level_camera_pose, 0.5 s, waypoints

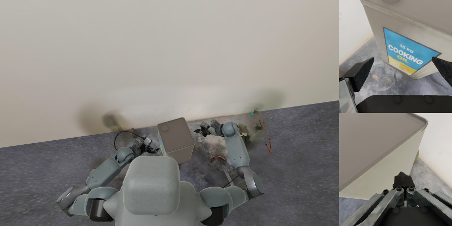R 186 1255 639, -66 69 29, 40 -1 92, 0. L -105 1268 546, 54 65 53, 74 -5 -67, 101. Camera 1568, 0 84 54, 100 0 0
R546814410434569529540499592000 L474817387554565553574495433101

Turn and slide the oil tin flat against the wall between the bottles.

R545813411433569528538500592000 L475817388554566552573494432101
